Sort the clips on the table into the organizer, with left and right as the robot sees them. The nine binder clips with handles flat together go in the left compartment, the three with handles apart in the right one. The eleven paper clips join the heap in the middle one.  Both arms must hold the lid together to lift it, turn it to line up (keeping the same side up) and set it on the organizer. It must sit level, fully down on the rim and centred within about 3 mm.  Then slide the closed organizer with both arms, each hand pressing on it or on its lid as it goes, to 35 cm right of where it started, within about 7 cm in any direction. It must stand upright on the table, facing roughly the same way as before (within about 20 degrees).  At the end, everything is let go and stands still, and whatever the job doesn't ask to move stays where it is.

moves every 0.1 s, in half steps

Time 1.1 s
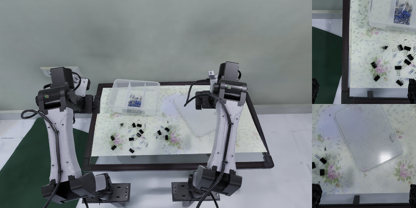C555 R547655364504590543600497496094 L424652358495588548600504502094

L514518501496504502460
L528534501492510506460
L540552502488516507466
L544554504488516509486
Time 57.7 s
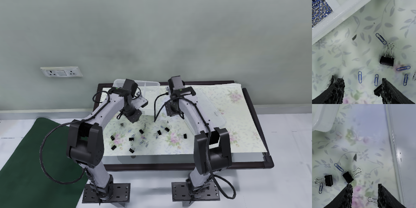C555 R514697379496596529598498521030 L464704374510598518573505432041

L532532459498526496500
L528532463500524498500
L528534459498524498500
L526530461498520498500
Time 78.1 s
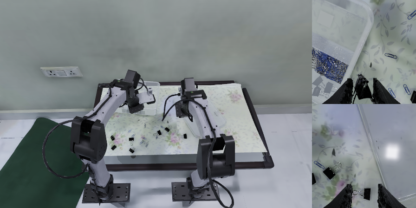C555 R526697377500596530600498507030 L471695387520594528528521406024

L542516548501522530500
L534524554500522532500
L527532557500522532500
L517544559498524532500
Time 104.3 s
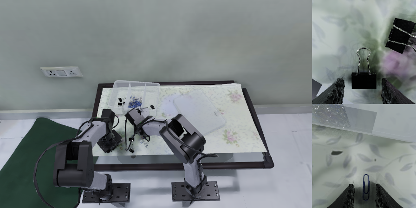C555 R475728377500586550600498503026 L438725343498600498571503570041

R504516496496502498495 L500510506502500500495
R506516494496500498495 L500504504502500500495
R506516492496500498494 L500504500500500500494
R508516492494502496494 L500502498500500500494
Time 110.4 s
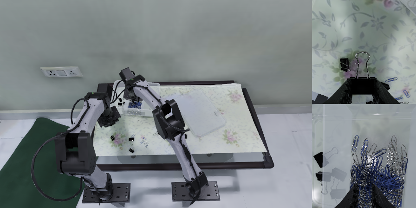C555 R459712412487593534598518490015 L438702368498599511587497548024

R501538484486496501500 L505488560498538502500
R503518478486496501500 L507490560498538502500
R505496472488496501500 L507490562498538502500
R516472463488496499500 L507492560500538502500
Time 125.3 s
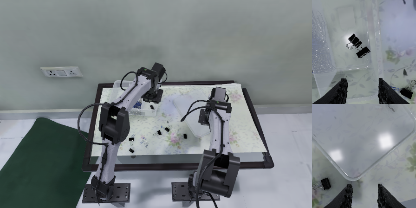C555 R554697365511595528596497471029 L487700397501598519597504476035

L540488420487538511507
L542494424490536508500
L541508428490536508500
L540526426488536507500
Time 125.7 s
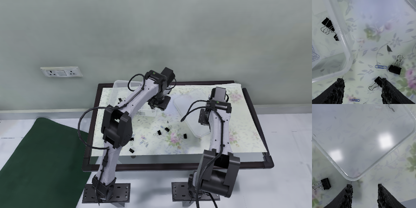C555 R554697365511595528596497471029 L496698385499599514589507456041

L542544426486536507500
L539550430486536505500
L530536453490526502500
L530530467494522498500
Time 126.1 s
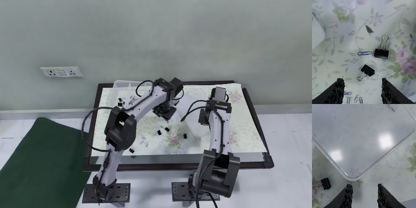C555 R554697365511595528596497471029 L501704375496600506581507442041

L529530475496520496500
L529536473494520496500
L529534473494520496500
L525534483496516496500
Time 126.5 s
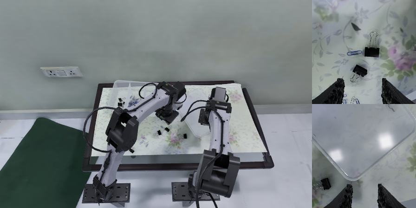C555 R554697365511595528596497471029 L504706372497600504576506435041

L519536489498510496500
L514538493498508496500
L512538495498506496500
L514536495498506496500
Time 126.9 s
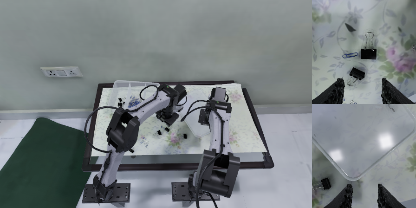C555 R554697365511595528596497471029 L504709371497600504574505433041

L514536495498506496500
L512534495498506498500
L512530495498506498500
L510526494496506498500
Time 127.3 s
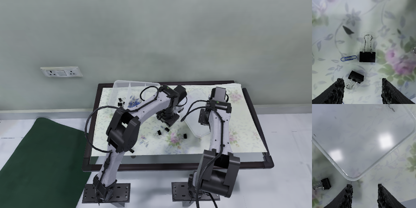C555 R554697365511595528596497472029 L505710371497600505574505433041

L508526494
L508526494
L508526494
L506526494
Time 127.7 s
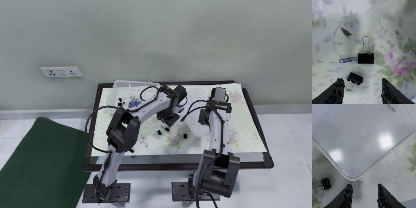C555 R554697365511595528596497472029 L505711371498600505573504432041

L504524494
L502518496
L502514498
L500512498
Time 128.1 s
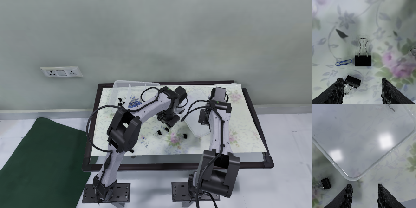C555 R554697365511595528596497472029 L506713370499600503572503431041

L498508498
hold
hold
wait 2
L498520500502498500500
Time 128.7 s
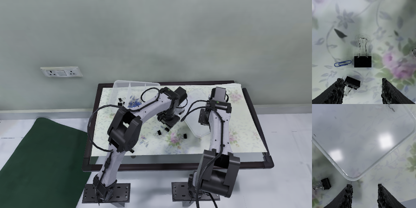C555 R554697365511595528596497472029 L506714370498600503572503431041

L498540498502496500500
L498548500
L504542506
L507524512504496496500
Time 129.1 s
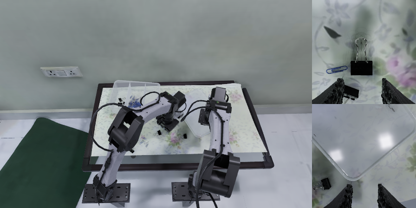C555 R554697365511595528596497472029 L505721369498600502572503431041

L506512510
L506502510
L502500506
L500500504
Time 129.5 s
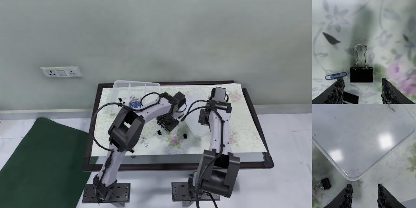C555 R554697365511595528596497472029 L505722369499600503572503431041

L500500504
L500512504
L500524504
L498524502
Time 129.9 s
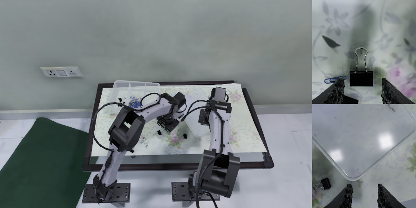C555 R554697365511595528596497472029 L506724370499600503573503431041

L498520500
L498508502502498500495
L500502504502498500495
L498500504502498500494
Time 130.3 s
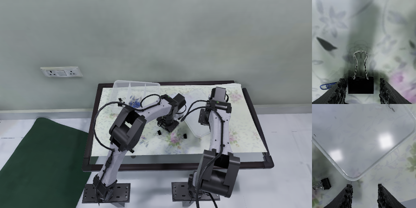C555 R554697365511595528596497472029 L506726370499600503573503431037

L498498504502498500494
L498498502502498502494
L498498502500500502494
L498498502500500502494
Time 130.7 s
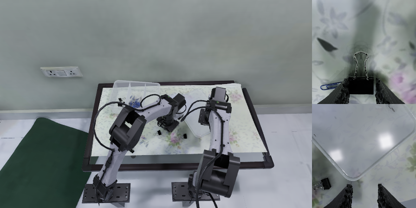C555 R554697365511595528596497472029 L506726370499600503573503432029

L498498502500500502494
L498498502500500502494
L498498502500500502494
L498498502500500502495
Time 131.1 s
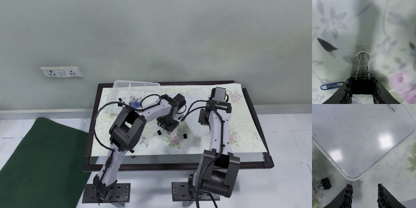C555 R554697365511595528596497472029 L506726370499600503573503432024

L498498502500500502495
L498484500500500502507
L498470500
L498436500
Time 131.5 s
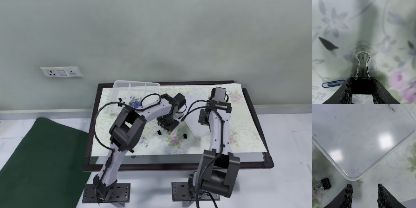C555 R554697365511595528596497472029 L506724370498600502573503432024

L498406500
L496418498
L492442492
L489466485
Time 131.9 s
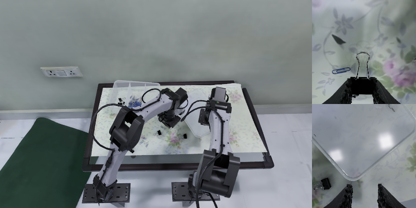C555 R554697365511595528596497472029 L507717371498600502573503432024

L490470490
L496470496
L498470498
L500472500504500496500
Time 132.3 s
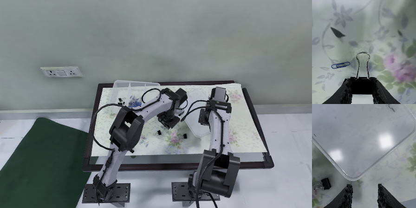C555 R554697365511595528596497472029 L506717370496600500573503432024

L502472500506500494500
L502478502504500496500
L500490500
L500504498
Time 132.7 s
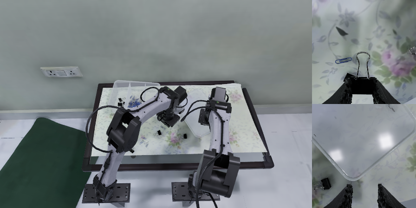C555 R554697365511595528596497472029 L506712370499600503573503432024

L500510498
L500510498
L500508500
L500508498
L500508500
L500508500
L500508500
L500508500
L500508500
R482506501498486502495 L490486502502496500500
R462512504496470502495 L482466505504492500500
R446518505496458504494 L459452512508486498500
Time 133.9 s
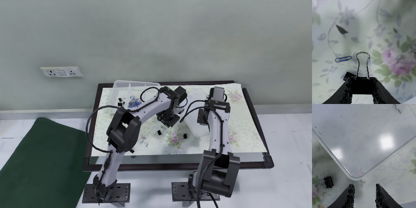C555 R551697366508595529598498479025 L505712369498600502574503433024

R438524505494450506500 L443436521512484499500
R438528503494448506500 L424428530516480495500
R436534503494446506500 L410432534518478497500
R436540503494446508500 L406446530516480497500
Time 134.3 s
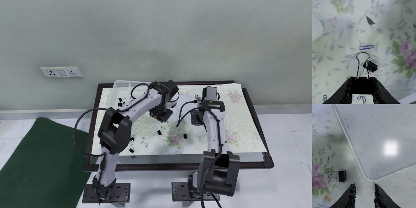C555 R543698367501595530600499500023 L497705373499600507579505439024

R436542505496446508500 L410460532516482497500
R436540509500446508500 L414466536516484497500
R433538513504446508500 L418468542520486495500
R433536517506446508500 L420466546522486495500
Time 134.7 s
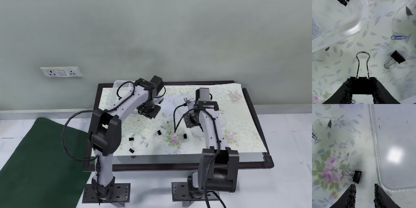C555 R532702367489595528596503530023 L481702376498600509587506451024

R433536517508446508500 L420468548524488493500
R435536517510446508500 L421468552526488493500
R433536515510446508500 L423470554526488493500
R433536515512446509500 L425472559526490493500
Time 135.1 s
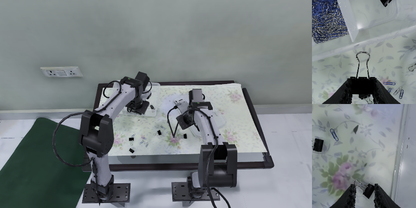C555 R522705368479594527585504553023 L468700382498599514591507460024

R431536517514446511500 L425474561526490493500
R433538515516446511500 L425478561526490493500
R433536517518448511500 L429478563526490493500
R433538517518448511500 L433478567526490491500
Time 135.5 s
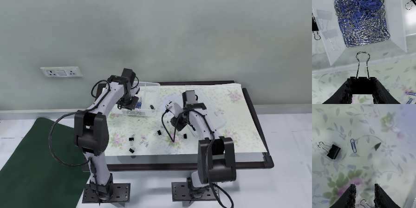C555 R513709369468591527568502573023 L455700389498598519595508469024

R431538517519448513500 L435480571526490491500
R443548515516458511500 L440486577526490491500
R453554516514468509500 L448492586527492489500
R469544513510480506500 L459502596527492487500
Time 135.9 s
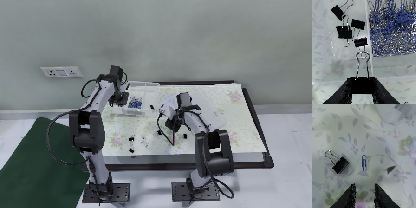C555 R506715370461588526553499585023 L444700396497597525597509479024

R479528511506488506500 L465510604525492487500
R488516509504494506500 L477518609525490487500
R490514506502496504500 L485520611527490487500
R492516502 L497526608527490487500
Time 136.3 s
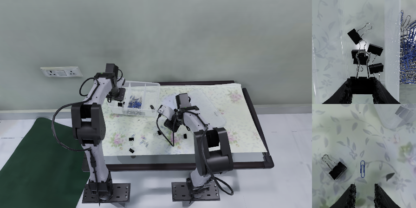C555 R505715372459587528551497586023 L439706407498596529599507485024

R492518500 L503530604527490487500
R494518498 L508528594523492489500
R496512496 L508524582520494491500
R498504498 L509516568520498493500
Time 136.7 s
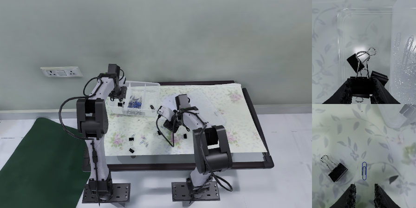C555 R504718372458587527550498586023 L440714415498595532599505489024

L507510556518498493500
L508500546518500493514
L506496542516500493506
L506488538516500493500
